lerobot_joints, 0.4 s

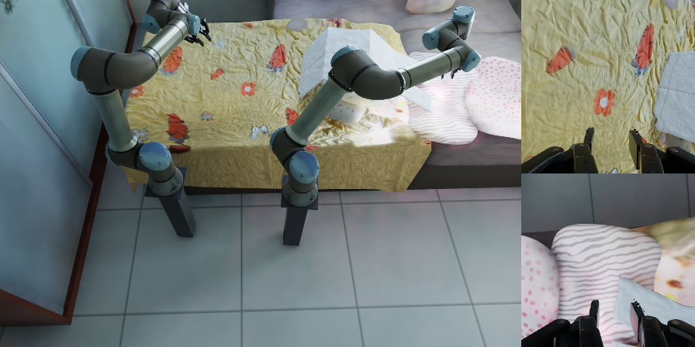R joints 32 -53 54 -102 -97 -58, 507 -918 822, 0 -21 -98, 0 98 -21, 35. L joints 78 -82 94 -116 -119 -208, 585 179 866, 12 -51 -85, 19 -83 53, 39. Camera -801 -195 2011, 52 4 -85, 9 -100 0
{"right_j1.pos": 31.8, "right_j2.pos": -53.4, "right_j3.pos": 53.9, "right_j4.pos": -101.7, "right_j5.pos": -96.6, "right_j6.pos": -58.2, "right_grip.pos": 40, "left_j1.pos": 78.0, "left_j2.pos": -81.9, "left_j3.pos": 93.6, "left_j4.pos": -116.2, "left_j5.pos": -118.7, "left_j6.pos": -208.0, "left_grip.pos": 45}

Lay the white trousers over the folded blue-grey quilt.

{"done": true}
